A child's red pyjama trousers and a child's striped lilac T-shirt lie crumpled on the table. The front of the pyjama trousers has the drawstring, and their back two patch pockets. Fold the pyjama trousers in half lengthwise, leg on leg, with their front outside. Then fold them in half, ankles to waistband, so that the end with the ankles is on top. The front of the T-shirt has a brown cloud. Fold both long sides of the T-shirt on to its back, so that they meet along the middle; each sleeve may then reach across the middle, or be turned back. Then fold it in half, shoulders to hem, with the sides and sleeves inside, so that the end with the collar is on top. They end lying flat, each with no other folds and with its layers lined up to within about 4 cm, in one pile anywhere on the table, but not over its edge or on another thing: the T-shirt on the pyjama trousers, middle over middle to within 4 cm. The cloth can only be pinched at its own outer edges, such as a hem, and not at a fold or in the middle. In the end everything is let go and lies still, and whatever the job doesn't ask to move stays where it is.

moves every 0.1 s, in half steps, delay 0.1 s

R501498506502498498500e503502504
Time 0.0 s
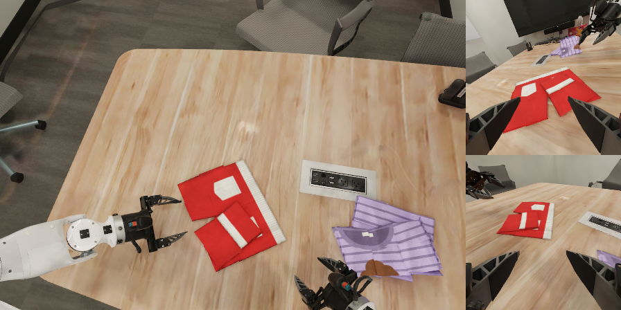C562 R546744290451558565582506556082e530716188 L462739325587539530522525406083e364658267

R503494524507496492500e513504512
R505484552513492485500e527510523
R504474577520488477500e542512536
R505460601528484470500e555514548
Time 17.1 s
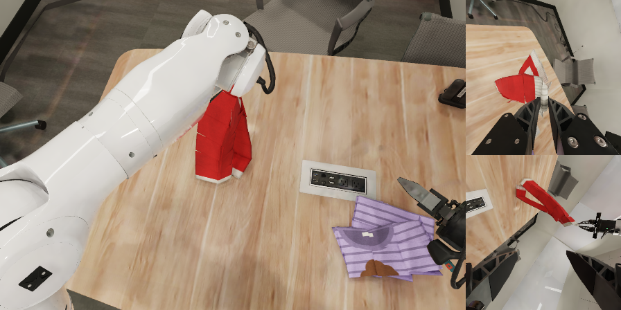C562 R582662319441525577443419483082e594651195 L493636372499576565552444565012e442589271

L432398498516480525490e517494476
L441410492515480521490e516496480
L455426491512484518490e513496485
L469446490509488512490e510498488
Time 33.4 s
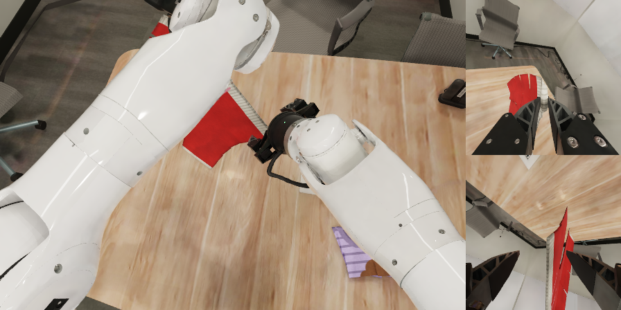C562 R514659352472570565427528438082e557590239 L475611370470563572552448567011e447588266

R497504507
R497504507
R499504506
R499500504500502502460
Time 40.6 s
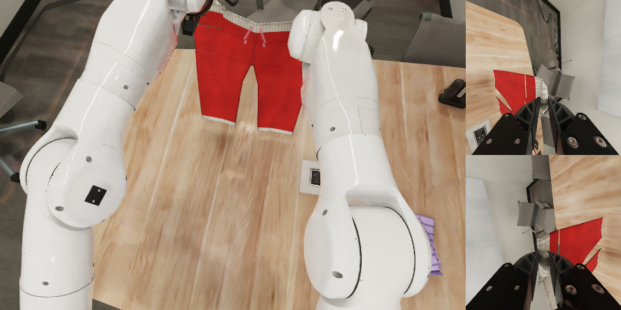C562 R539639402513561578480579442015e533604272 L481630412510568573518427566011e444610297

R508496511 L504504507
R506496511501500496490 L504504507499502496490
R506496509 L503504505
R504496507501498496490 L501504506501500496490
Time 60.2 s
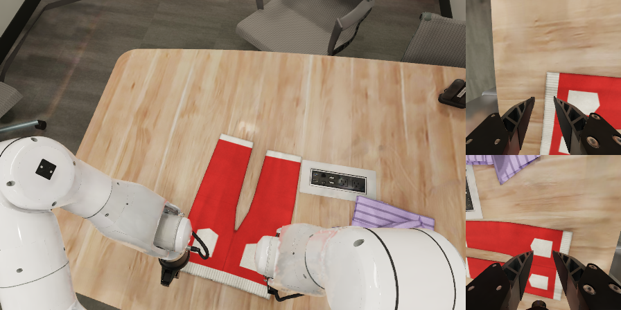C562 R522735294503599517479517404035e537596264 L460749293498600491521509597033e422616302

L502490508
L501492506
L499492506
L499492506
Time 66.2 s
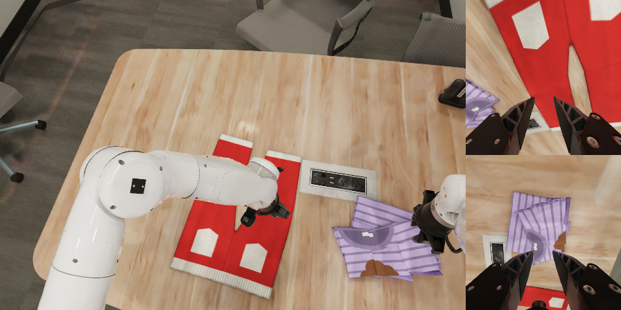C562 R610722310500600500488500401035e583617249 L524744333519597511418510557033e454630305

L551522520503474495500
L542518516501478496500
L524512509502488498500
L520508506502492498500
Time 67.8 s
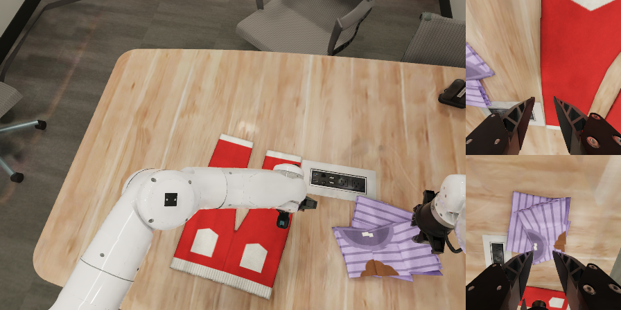C562 R610722310500600500488500401035e583617249 L540752339520596520405513529033e463648305

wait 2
L505520505500502500500
L509536506
L508530500
L508524500
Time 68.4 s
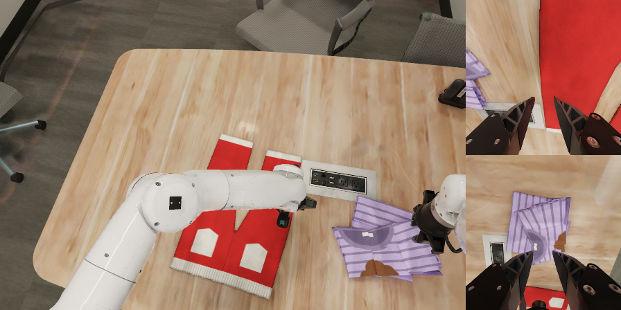C562 R610722310500600500488500401035e583617249 L541756341520596520405514529033e465652304

L509524502500504500500
L506526501e502534498
L504518501e498532500
L506514499
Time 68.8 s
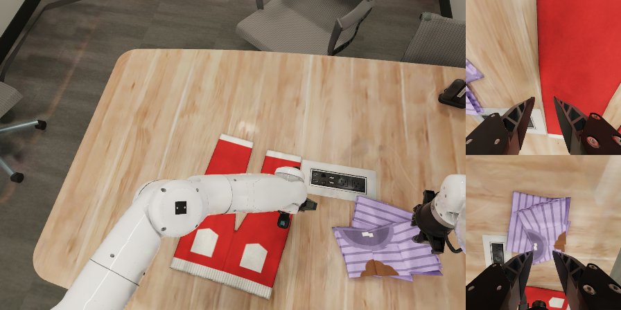C562 R610722310500600500488500401035e583617249 L542760341520596520406513531033e466657303

L504512501
L504512499
L504512497
L504512499
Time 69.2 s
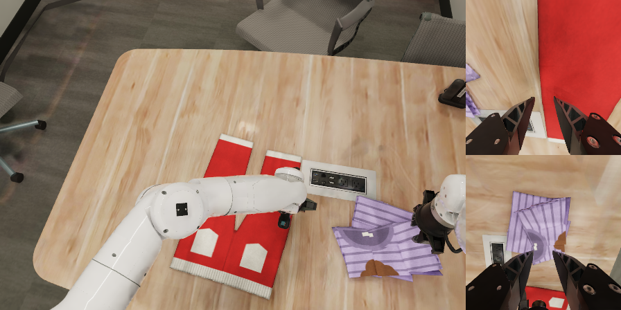C562 R610722310500600500488500401035e583617249 L543762342520596519406514530033e466660303

L504510499
L504506497500500500467e496516501
L502504498500502500467e494512501
L501502496498500498481
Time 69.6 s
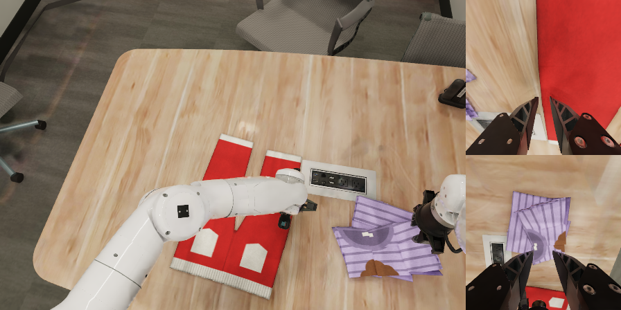C562 R610722310500600500488500401035e583617249 L543764342520596520406513531016e467662302

L500500498498500500489
L500500498500500500489
L502500498500500500489
hold
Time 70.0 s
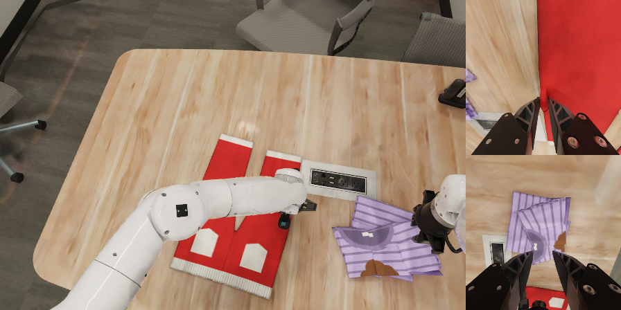C562 R610722310500600500488500401035e583617249 L543764342520596519406514531012e466663302

hold
hold
hold
L492454502496500491490
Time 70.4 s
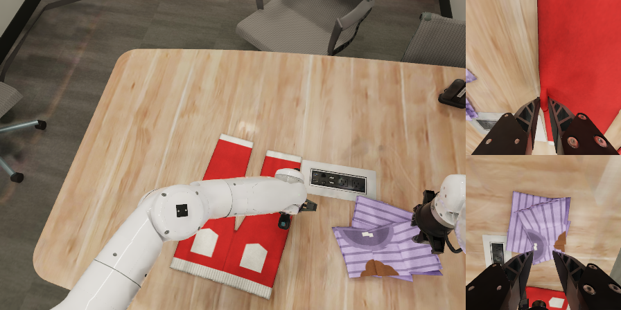C562 R610722310500600500488500401035e583617249 L543764342520596519406514531012e465661303

L483408506494500483490
L463386520495498478490
L454394516495500478490
L444414518494500483490
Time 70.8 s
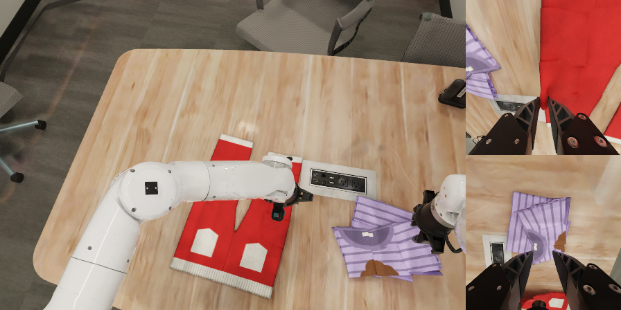C562 R610722310500600500488500401035e583617249 L539747343531594516408526531012e453650309

L443428520495500485490
L443446518497500486490
L445454520497498486490
L442464516496498489490
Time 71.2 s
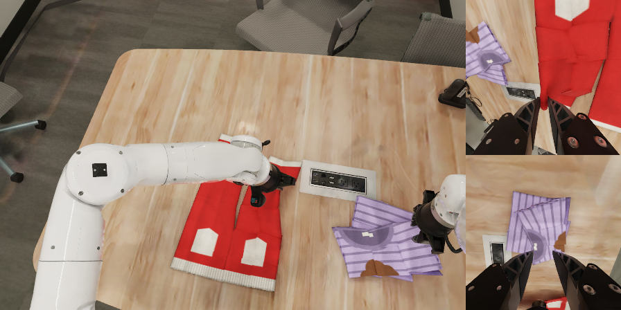C562 R610722310500600500488500401035e583617249 L528734347542590513412537530012e435640311

L437466521498498488490
L435474522498500488490
L431482523496500489490
L429490523496498489490
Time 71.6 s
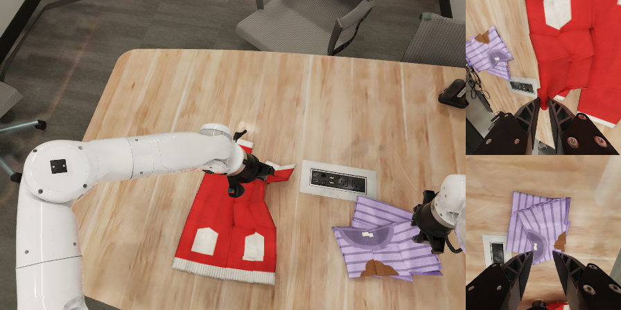C562 R610722310500600500488500401035e583617249 L516727350549586510415545529012e420638310

L429494523498498488490
L429500521498498488490
L431506521496498489490
L431514521496498489490
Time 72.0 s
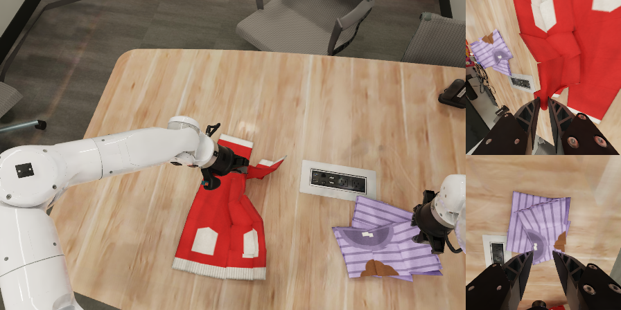C562 R610722310500600500488500401035e583617249 L503726354557582508420553528012e408639307

L431522523496498489490
L431528523496498491490
L433532522498498490490
L437540521499498494490
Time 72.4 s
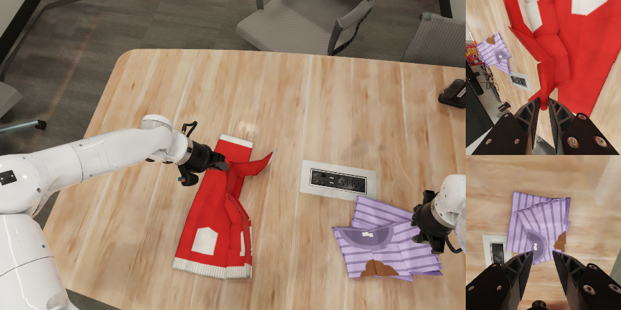C562 R610722310500600500488500401035e583617249 L490730358563577506425560527012e399644305

L439546519e489516496
L446550515
L446554515
L454558514
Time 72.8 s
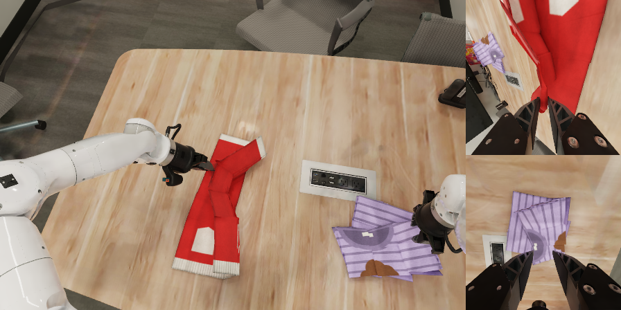C562 R610722310500600500488500401035e583617249 L480739362565576506426561526012e397648304

L458562513
L467562509
L477552507
L478550503
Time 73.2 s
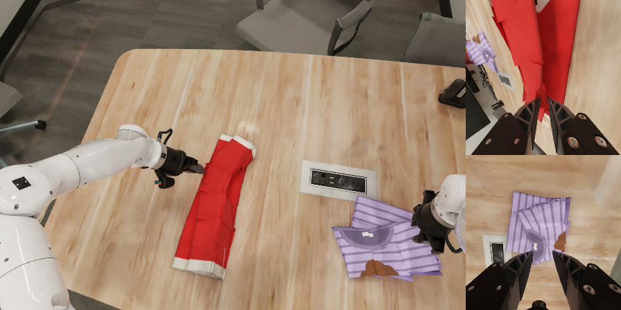C562 R610722310500600500488500401035e583617249 L473749364566575506426562526012e398654305

L486532501
L494526499
L496522503
L494524501
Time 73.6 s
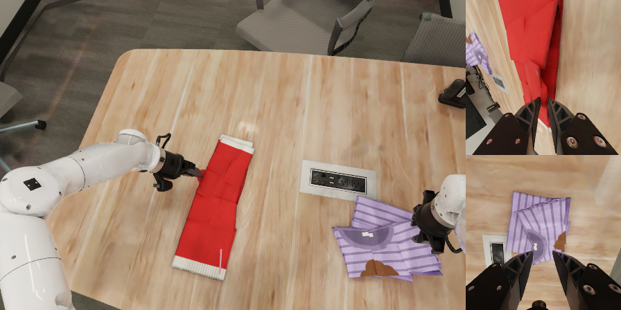C562 R610722310500600500488500401035e583617249 L470756364565576506425561526011e399657305

L494520501
L494516501
L496514501
L496514501
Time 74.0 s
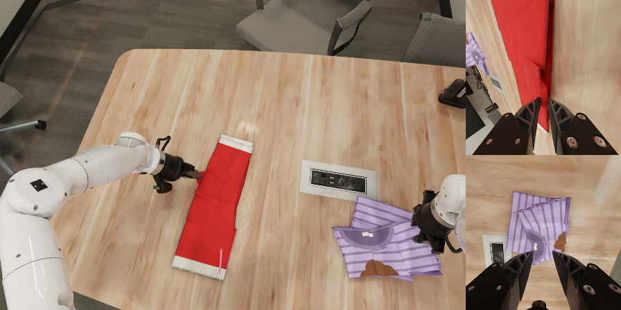C562 R610722310500600500488500401035e583617249 L470759364565576506425561525011e401660306

L496514501
L496512501
L498508500500500500520
L498504500500500500520
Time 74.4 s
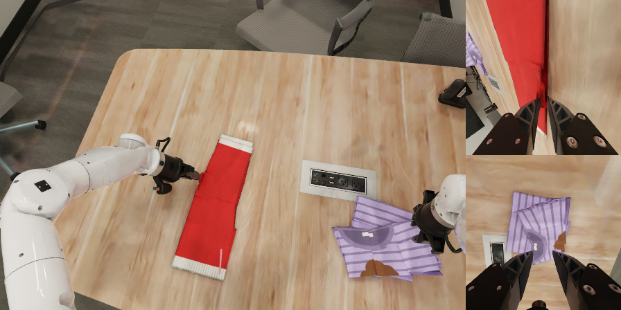C562 R610722310500600500488500401035e583617249 L469761365565576506425561525012e401661306

L498502500500500500515
hold
hold
hold
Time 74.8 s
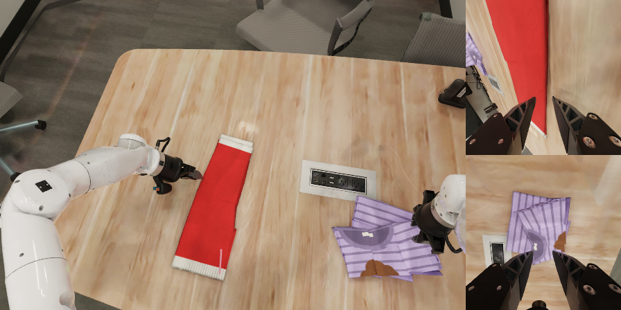C562 R610722310500600500488500401035e583617249 L469761365565576506425562525029e401661306

hold
hold
hold
hold
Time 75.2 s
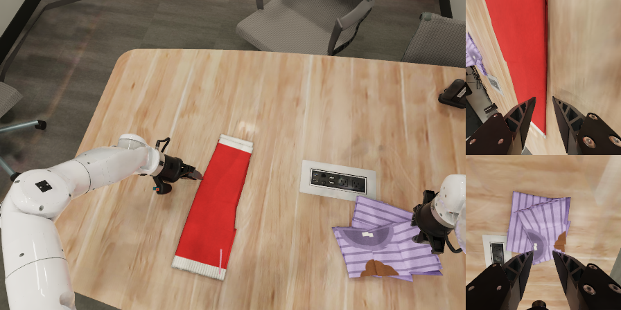C562 R610722310500600500488500401035e583617249 L469761365565576506425562525029e401660306

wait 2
L480460492
L459420482
L466426472496486503500
L485456460489472508500
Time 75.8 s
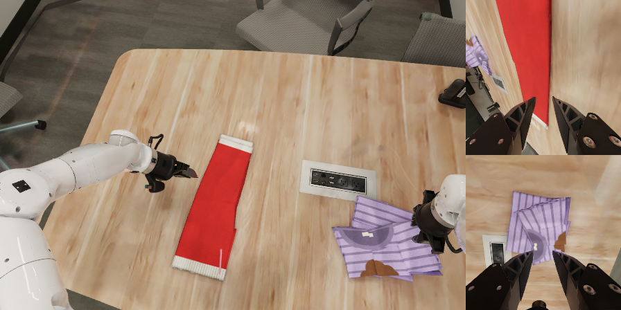C562 R610722310500600500488500401035e583617249 L464752363564577507424561524029e395655303

L508474439486468509500
L514478438486468509500
L518484431486470509500
L519486433486468511500
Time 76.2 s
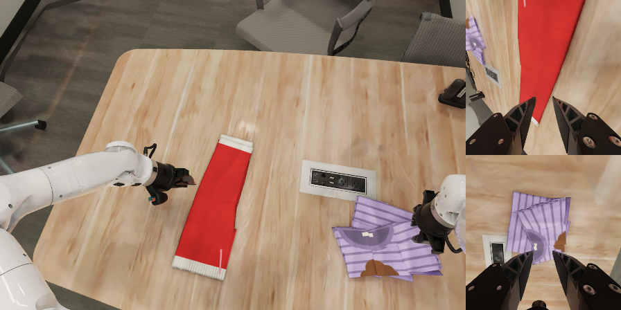C562 R610722310500600500488500401035e583617249 L464748352555583514417555499029e385648296

L520488428486468511500
L520488428486470511500
L520490428488470509500
L520492428488472509500
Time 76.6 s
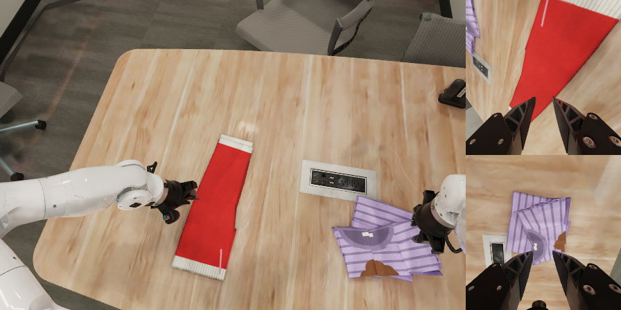C562 R610722310500600500488500401035e583617249 L467746339543589517416546473029e383645294

L519496426488474509505
L520496430489476508505
L521500432488474509500
L517502437486470511500e530496524
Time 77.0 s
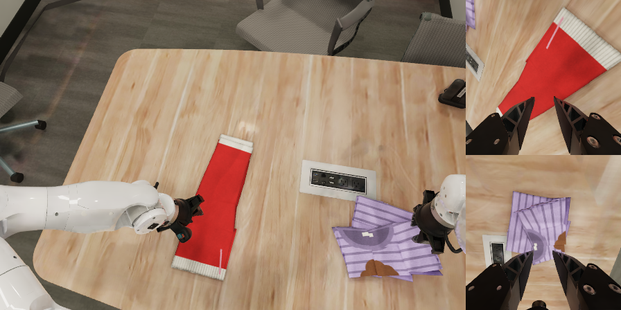C562 R610722310500600500488500401035e583617249 L470746325533593518421538452033e384645295

L518502439486470511500e537498529
L518502441486470511500
L518504441486470511500
L518504441488470511500
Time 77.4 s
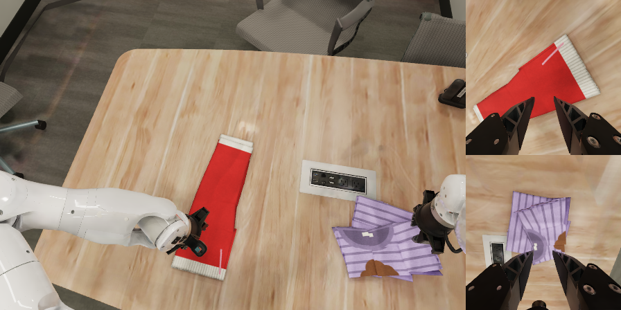C562 R610722310500600500488500401035e583617249 L472747314521597515433525430033e391646300

L518506439486470511500
L519506437486470509500
L521506443488472509500
L518506449489476508500e585442533
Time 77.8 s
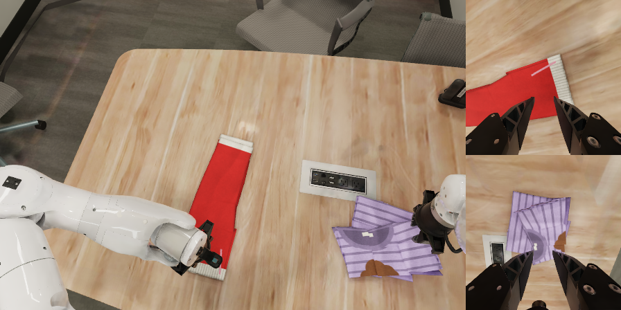C562 R610722310500600500488500401035e583617249 L476749301510599508449512415033e399651305

L507506464494480511500e577444527
L502504481497488507500e550464512
L503502485497492505500
L503502483497490505500
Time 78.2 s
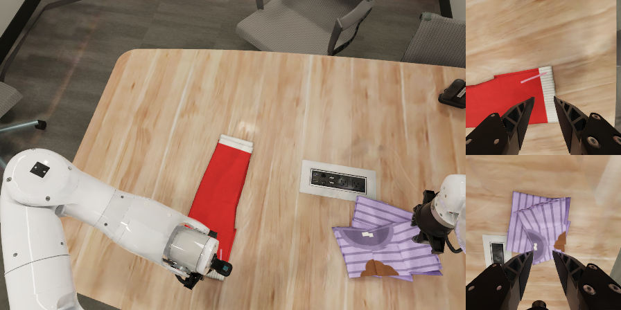C562 R610722310500600500488500401035e583617249 L477750295504600505460506408033e411644309

L506504480495490503500
L505502485496492503500
L506502489498494502500e528480504
L505500487498496502500e531472504
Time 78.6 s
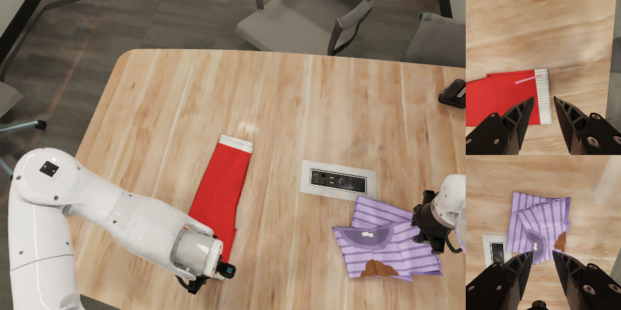C562 R610722310500600500488500401035e583617249 L478750291502600502467502406033e414645310

L502500491498494502500
L502502489496494501500
L502502491498496500500e529472500
L503500495e528470498
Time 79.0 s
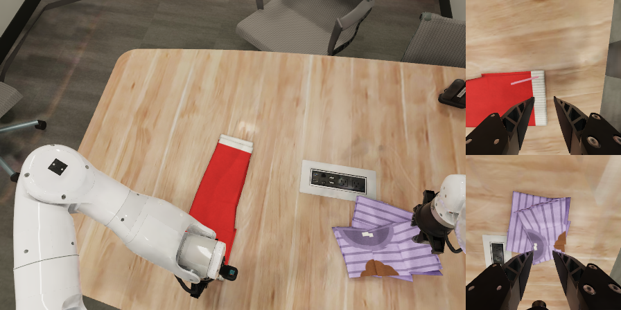C562 R610722310500600500488500401035e583617249 L479751289501600500470500405033e418642311

hold
hold
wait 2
L506518501500498500500
L511536502
